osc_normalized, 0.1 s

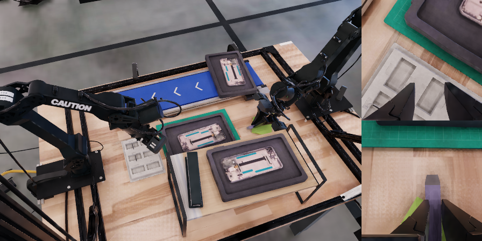R -21 -190 29, 2 62 -79, 100 -1 1, 9. L 12 215 95, 21 -34 -91, -86 -52 -1, 23. Camera -526 279 894, 57 -19 -80, -32 -95 0

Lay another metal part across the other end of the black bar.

[-0.001, -0.006, -0.013, 0.000, 0.000, 0.000, 1.00, 0.000, 0.000, 0.000, 0.000, 0.000, 0.000, 0.41]
